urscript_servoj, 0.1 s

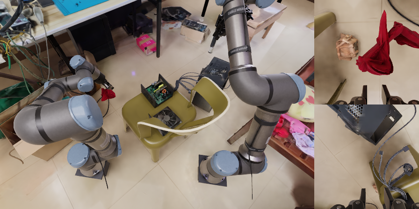R joints -77 -116 -38 -117 107 87, 636 -333 656, -6 29 -96, -98 -19 0, 30. L joints -62 -86 -125 -55 68 250, 481 313 342, 20 -32 -93, 76 65 -6, 24. Camera -187 -35 1225, 52 2 -85, 5 -100 1
servoj([-1.3399, -2.0234, -0.6621, -2.0413, 1.8682, 1.5115]) # right
rq_move(167) # right
servoj([-1.0860, -1.5059, -2.1743, -0.9653, 1.1916, 4.3701]) # left
rq_move(184) # left

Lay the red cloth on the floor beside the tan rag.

servoj([-1.1922, -1.5600, -2.2401, -0.8526, 1.2060, 4.3837]) # left
rq_move(254) # left
